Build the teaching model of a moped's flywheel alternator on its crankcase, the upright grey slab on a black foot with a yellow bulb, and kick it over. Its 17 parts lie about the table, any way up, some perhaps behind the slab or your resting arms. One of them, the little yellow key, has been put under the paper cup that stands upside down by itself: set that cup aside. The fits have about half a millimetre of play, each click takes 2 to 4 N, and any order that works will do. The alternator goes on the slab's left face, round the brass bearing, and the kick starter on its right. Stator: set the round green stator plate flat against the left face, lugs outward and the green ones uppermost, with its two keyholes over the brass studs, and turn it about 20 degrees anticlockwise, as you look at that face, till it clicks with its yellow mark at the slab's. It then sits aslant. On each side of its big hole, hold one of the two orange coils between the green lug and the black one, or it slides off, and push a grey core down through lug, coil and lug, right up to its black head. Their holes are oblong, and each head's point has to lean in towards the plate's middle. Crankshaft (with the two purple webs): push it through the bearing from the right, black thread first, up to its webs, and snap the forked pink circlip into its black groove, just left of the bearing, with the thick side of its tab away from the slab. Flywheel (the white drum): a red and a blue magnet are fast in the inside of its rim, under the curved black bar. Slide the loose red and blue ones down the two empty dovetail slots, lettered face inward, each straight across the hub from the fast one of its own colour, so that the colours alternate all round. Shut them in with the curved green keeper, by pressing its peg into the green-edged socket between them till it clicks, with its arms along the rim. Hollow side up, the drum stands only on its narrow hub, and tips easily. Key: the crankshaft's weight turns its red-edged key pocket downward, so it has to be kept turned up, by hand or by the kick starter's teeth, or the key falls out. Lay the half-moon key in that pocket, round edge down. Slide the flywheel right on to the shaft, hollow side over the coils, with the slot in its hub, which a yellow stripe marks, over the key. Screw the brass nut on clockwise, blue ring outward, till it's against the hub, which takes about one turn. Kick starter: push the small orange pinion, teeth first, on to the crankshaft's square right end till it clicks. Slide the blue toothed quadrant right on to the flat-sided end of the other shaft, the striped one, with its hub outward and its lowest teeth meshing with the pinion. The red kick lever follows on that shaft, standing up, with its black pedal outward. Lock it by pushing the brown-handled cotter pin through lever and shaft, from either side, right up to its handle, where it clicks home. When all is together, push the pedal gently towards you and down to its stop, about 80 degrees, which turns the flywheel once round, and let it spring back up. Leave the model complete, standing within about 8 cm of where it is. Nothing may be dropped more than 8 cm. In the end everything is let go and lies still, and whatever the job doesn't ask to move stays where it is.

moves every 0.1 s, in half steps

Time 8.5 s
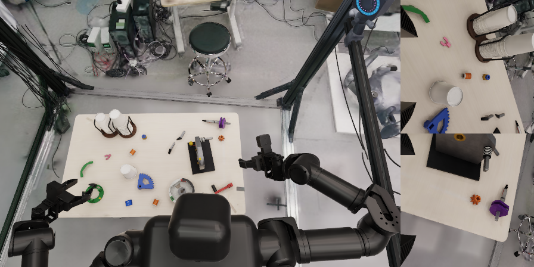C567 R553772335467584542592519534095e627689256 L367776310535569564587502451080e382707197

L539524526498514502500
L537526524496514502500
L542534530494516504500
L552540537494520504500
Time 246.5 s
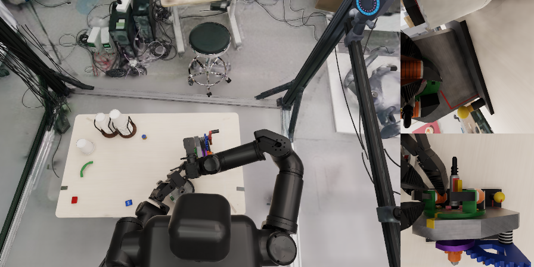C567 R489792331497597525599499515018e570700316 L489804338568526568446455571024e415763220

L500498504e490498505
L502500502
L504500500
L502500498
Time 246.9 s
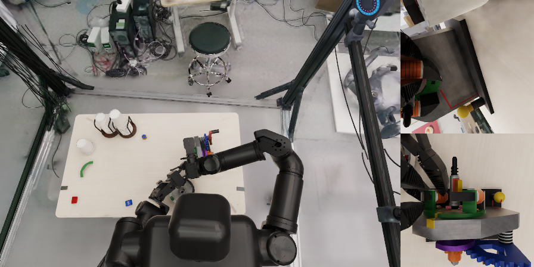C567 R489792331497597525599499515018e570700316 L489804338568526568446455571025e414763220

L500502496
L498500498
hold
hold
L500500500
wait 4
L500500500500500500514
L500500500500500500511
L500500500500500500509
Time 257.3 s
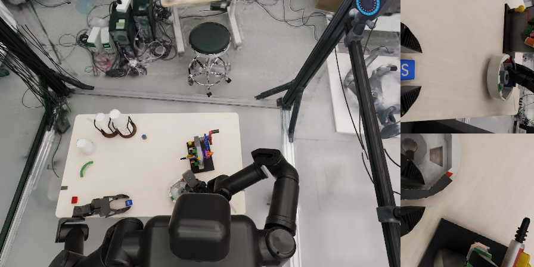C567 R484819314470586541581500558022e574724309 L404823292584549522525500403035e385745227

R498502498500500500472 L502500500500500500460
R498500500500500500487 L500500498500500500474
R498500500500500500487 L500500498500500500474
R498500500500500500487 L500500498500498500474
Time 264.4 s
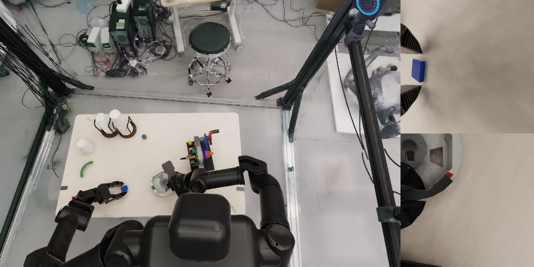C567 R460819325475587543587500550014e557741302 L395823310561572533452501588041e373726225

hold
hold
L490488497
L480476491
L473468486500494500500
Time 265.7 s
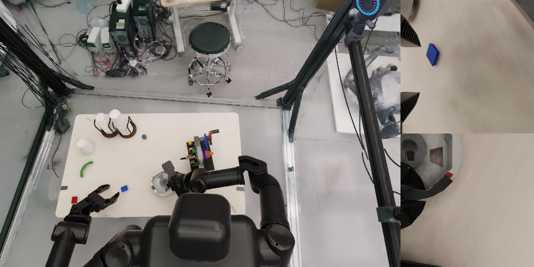C567 R460819325475587543587500550014e557741302 L384815308538572558416501554059e380720205

L476492495500462498500
L472492494500460500500
L472492494500460500500
L470492494502462500500e521498473
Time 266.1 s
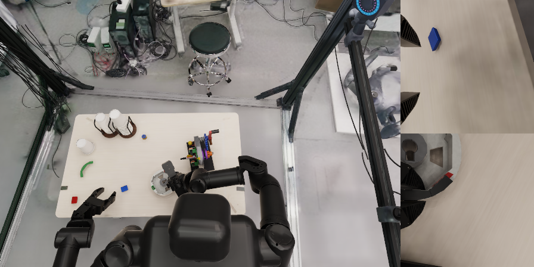C567 R460819325475587543587500550014e557741302 L378813307520572567404501528059e386721198

L466492496502460500500e519500477
L464496490500460500500
L466494492500462500500
L464494496502460500500
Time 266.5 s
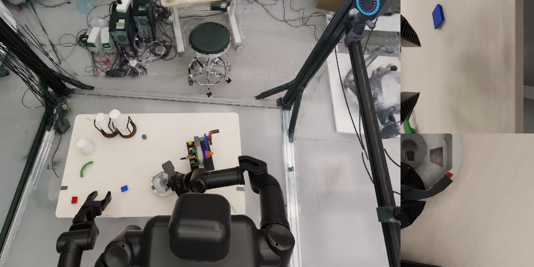C567 R460819325475587543587500550014e557741302 L370813304499572569400500499059e390723193

L462494496502460500500
L462496496502460498500
L460494498502462498500
L460494496502460500500e518522499
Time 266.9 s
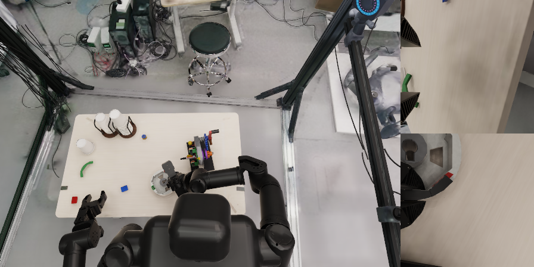C567 R460819325475587543587500550014e557741302 L361812303479572566405500470059e396729192

L460496496502460500500e516524503
L464498496502462500500
L462500496502460500500
L464498498502460498500
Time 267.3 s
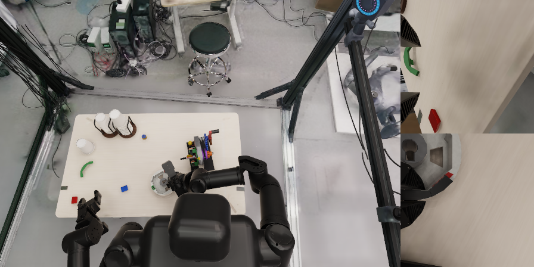C567 R460819325475587543587500550014e557741302 L353812301461572557417499444059e400735193

L464500498502460498500
L464500496502460500500
L466502496502460500500e515538523
L470504498502460498500e511536527
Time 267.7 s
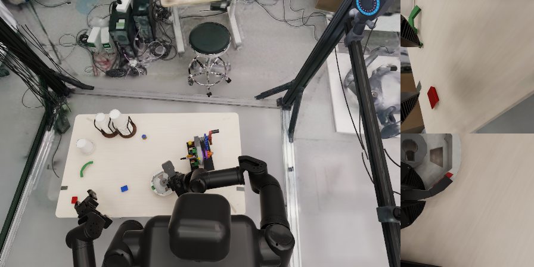C567 R460819325475587543587500550014e557741302 L345812299445571543437499422059e404743197

L472506498502462500500
L474506499502462500500
L478508499502462498500
L488504505504476498500
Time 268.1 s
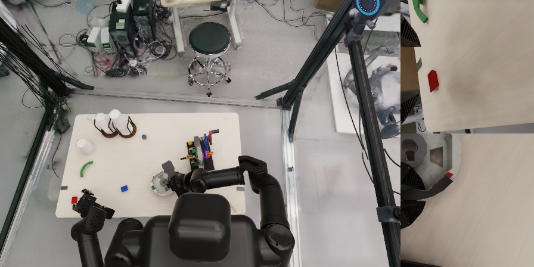C567 R460819325475587543587500550014e557741302 L340813298436571528459499409059e407751204

L492506506504476498500e499516522
L488506497500472500500e497516526
L492506502500478500500
L494508502502472498500
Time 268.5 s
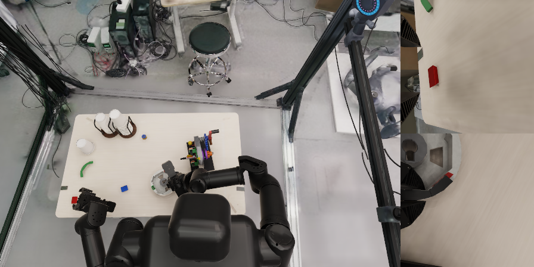C567 R460819325475587543587500550014e557741302 L338814297431571516477499403059e408755209

L492510498502464498500
L494510506502460498500e505528552
L494510506502460500500e499524554
L500508508502478500500
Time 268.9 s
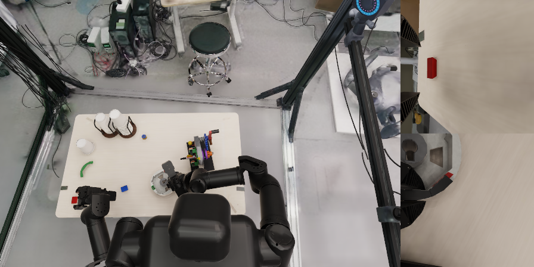C567 R460819325475587543587500550014e557741302 L336815296429571498503500400059e410760218

L504506506
hold
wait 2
L498506500
L494510500
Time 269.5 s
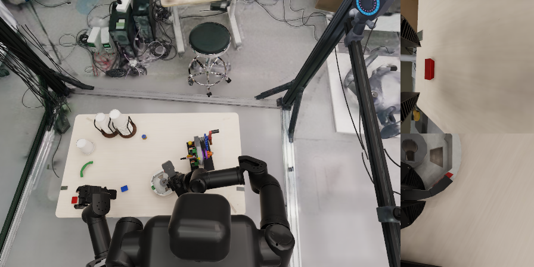C567 R460819325475587543587500550014e557741302 L336817296430571497504500400059e410761219

L490512499
L488510499
L488510501e482492499
L488510501e480490499
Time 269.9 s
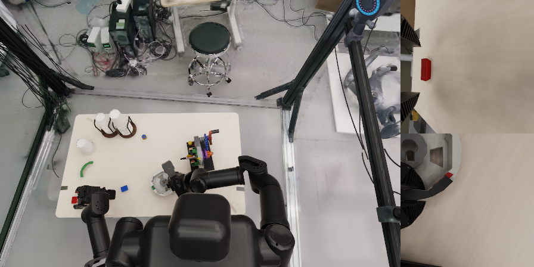C567 R460819325475587543587500550014e557741302 L333819297430571497505501400059e408760220

L492510500
L492512498
L490510499
L490510499
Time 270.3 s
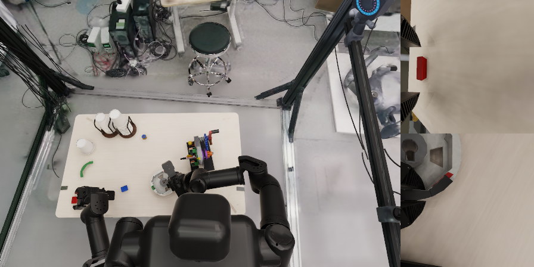C567 R460819325475587543587500550014e557741302 L332821296430571497504500400059e407760220

L490510501
L492506502
L492506502
L490506501
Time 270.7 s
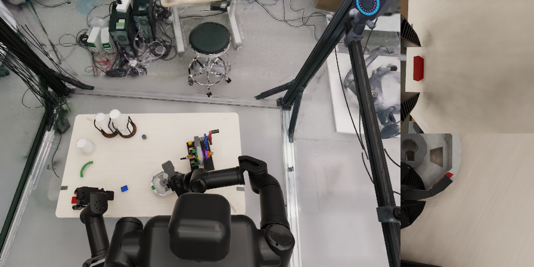C567 R460819325475587543587500550014e557741302 L330823296430571497504500400059e406760221

L490506501
L492506502
L496502502500500500460
L498500502500500500460
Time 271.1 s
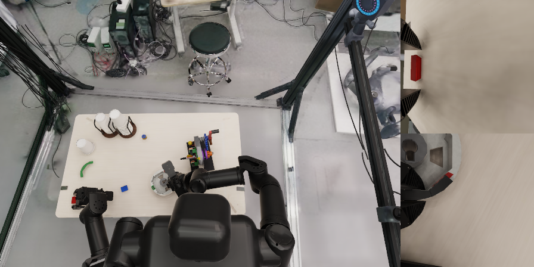C567 R460819325475587543587500550014e557741302 L329823296430571497504500400043e406760221

L500500500500500500460
L500500500500500500467
L500500500500500500467
L500500500500500500467
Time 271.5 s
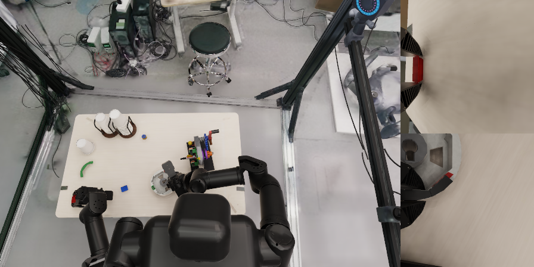C567 R460819325475587543587500550014e557741302 L329823296430571497504501400034e406760221

L502488500504500498490
L504474500508502496490
L510472501520502493490
L514478501529502490490
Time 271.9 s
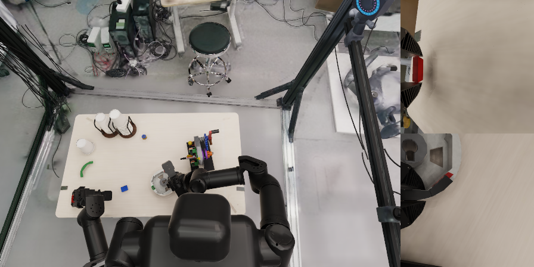C567 R460819325475587543587500550014e557741302 L331819297433574506503511401034e407758217

L522484497531502488490
L526484499533504486490e515478443
L538486498533504484490e515472439
L544484494531504486490
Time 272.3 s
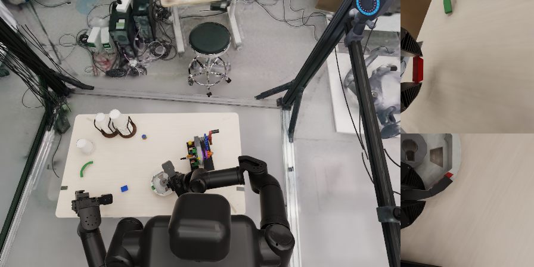C567 R460819325475587543587500550014e557741302 L338817298442577526503534406034e411755207

L556484497531504482490
L562484497531502480490e523466443
L564482499531502482490e513458441
L572486496527504481490
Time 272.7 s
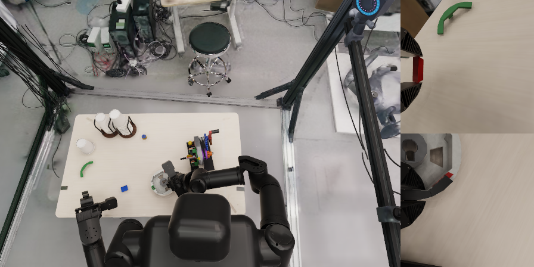C567 R460819325475587543587500550014e557741302 L351813299454576545508554416034e416749196

L548494495515502487490
L546492499515502487490e498464466
L562486505523502481490e492454460
L558494495515504485490
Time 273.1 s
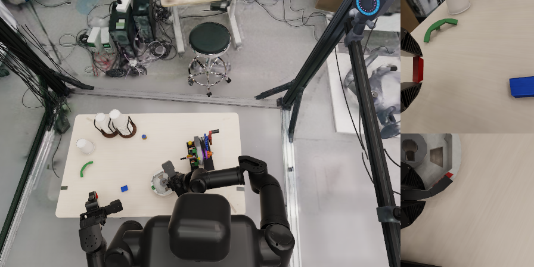C567 R460819325475587543587500550014e557741302 L361811299463574556514564424034e418743189

L556494495513502485490
L566488502519502481490e502462470
L562490501517502483490e486454471
L562494495511502483490
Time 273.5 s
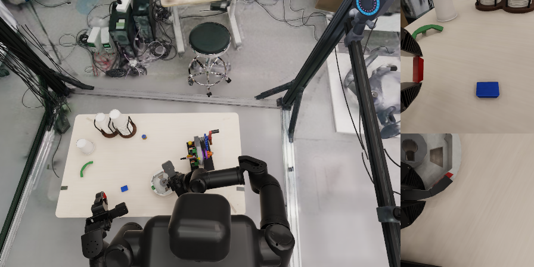C567 R460819325475587543587500550014e557741302 L373809299472571565522570432034e419736184

L572492500515502479490
L566492502515500481490e491464481
L564492499511498479490e475458483
L574492500511502477490
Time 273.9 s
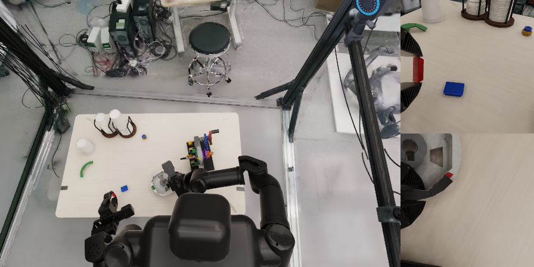C567 R460819325475587543587500550014e557741302 L387807300483567572533573440034e418730180

L566492500511500479490
L564494499509498476490e484472491
L572492502509498474490e472466492
L566494500507500478490
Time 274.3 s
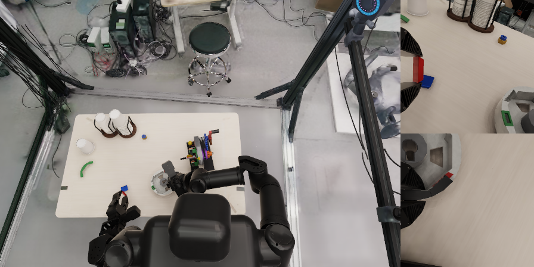C567 R460819325475587543587500550014e557741302 L400806300492564577546570446034e417725178

L566494500505496476490
L572492502506494472490e482480497
L562492501505496476490e464476502
L564496498501496476490
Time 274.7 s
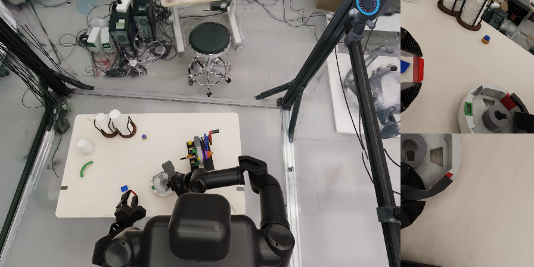C567 R460819325475587543587500550014e557741302 L412805300500562579560563450034e415722178

L570496500502492470490
L556494503503494476490e482492503
L556492503499492476490e472492506
L570496500496492470490
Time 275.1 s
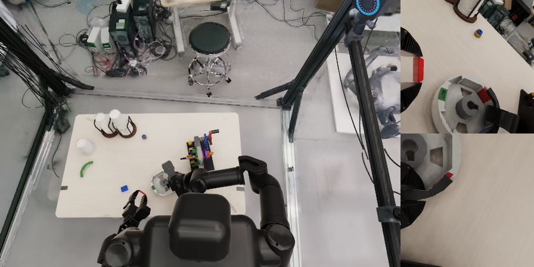C567 R460819325475587543587500550014e557741302 L424804300507561579574550454034e413722178

L552494503499494478490
L542496502497492480490e492504506
L552496503494486472490e492506506
L560496503490486467490
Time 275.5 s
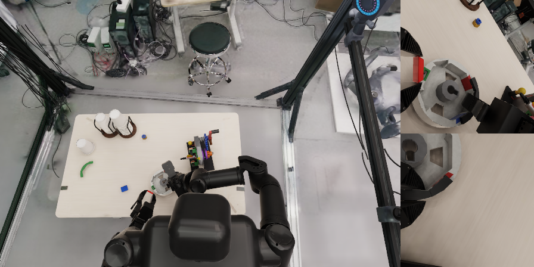C567 R460819325475587543587500550014e557741302 L434804300512563577585533459034e414723179

L552496505490484469490
L530496506493490482490
L526498505491490481490e487512509
L524502503487484477490e485516513
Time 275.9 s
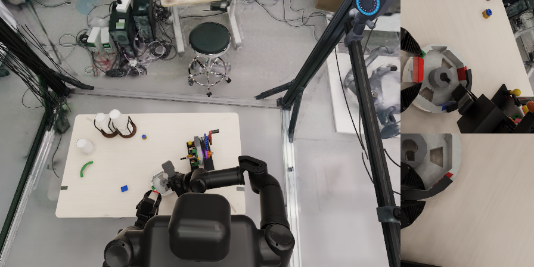C567 R460819325475587543587500550014e557741302 L441805300516567573593515466034e417727179

L520496505493490486490
L514500505493492488490
L512508503487488483490
L508504504493490488490e489516511
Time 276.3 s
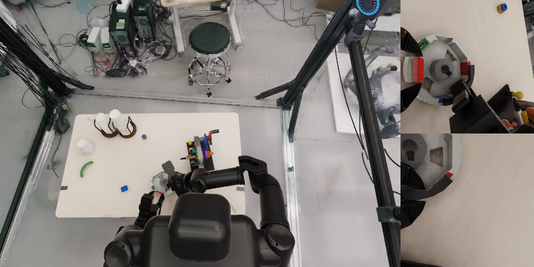C567 R460819325475587543587500550014e557741302 L444806300518570569596503473034e418730181

L504502508e471506514
L500510502498500500490
L502516500
L502514502498498498490
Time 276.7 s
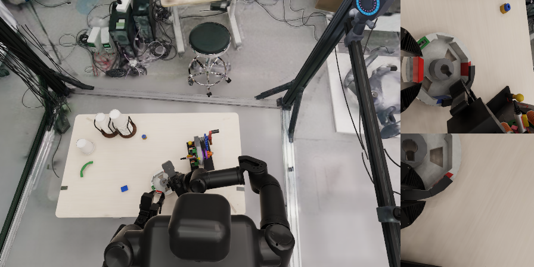C567 R460819325475587543587500550014e557741302 L444808300518571568597501474034e415731182

L502510500e479502509
L500504500e477498509
hold
hold
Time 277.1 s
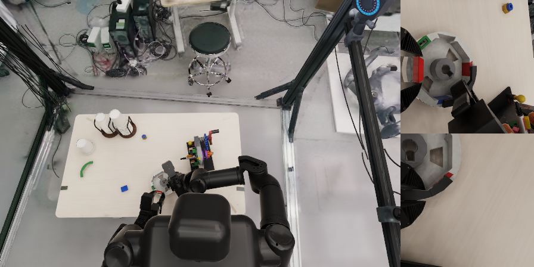C567 R460819325475587543587500550014e557741302 L444809300518571568597500475034e412732183

hold
L500504500
L500510500
L500510500
L500506500e484500507
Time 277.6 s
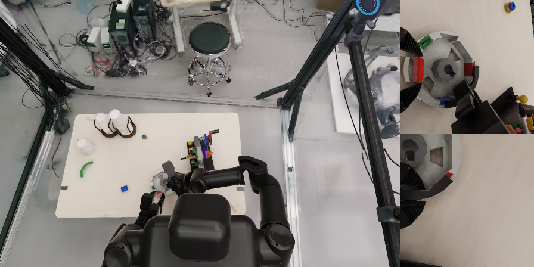C567 R460819325475587543587500550014e557741302 L444810300518571568597500475034e412732184

L500504502e482498507
L500504500
L502504500
L502504500
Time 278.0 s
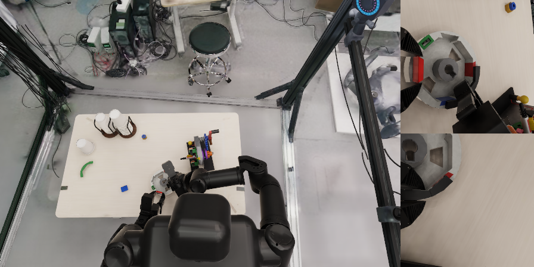C567 R460819325475587543587500550014e557741302 L444811300518571568597500475034e410732185

L500506500
L500506500
L500508500
L500508500
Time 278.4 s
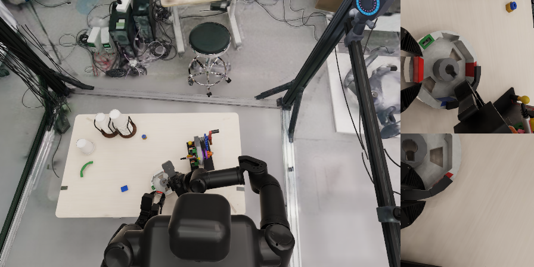C567 R460819325475587543587500550014e557741302 L444812300518571568597500475034e410732185

L500510500e490502507
L500510500e490502507
L500508500
L500506500
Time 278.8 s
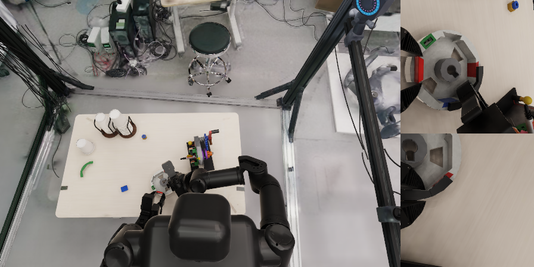C567 R460819325475587543587500550014e557741302 L444814300518571568597500475034e409733186

hold
hold
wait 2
L500500500500502500514
L500500500500502500506
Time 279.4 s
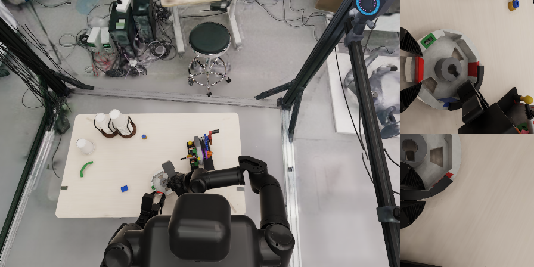C567 R460819325475587543587500550014e557741302 L444814300518571568597500474037e409733186

hold
hold
hold
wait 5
L500474500
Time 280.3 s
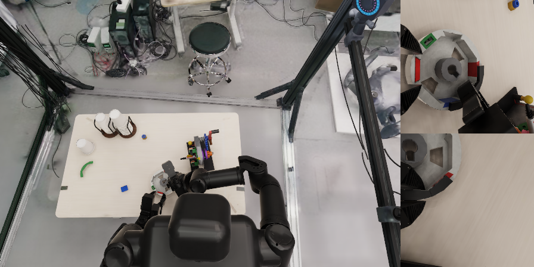C567 R460819325475587543587500550014e557741302 L444813300518571568597500474040e408732186

L500450500
L500450502504510504520
L498462500505518510520
L494480500509526515516
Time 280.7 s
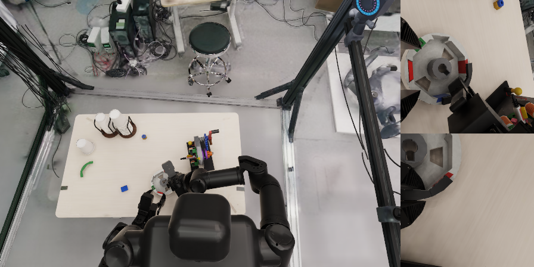C567 R460819325475587543587500550014e557741302 L444805301521570569594506465056e403727186

L494488500511530517506
L488498495509530521500
L488498495509530521500
L484500497511530521500
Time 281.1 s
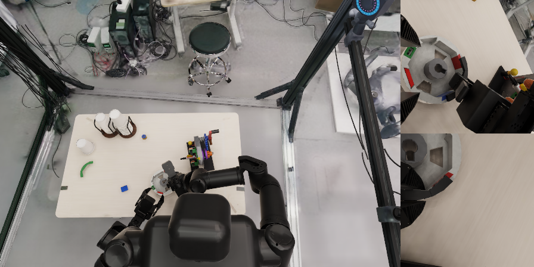C567 R460819325475587543587500550014e557741302 L442803301527567569582522447059e393721191

L480502497511528523500
L478504497511528525500
L478504497511528525500e456466532
L474506497511526525500
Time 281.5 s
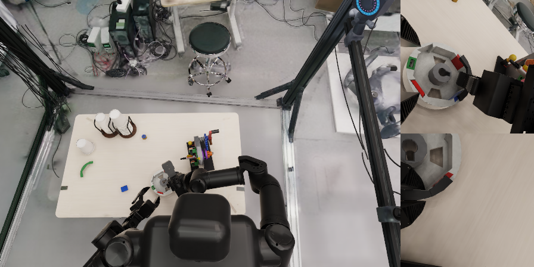C567 R460819325475587543587500550014e557741302 L438803301529566569565540435059e384715196

L472504496513526525500
L470506498511526527500
L468508498511524527500
L468506498511524527500
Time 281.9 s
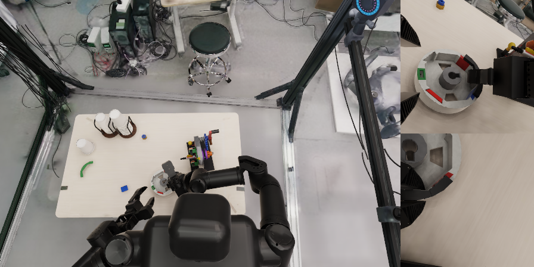C567 R460819325475587543587500550014e557741302 L432803301530565570543556429059e379710201

L466508496510522529500
L466508500510522531500
L466510500508520531500
L464510500508520531500
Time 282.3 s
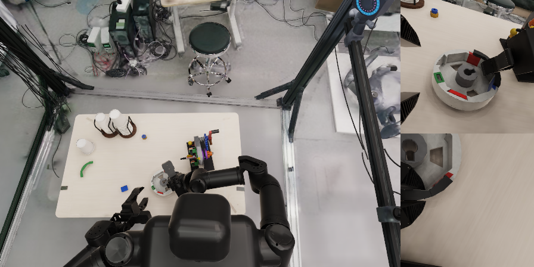C567 R460819325475587543587500550014e557741302 L426805302527566570517568429059e375706205

L464510498508520531500
L462510498508518532500
L462510500506518532500
L464510500506518532500
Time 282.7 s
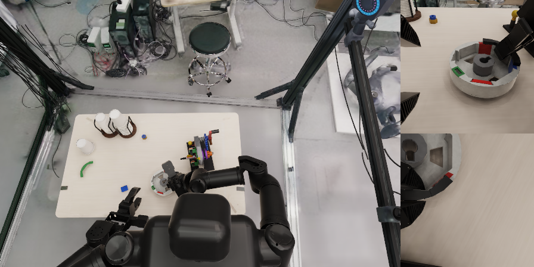C567 R460819325475587543587500550014e557741302 L418806302521568571491573433059e373703208

L464510500506516534500
L466512496502516534500
L468514496502516534500
L468512498502514534500
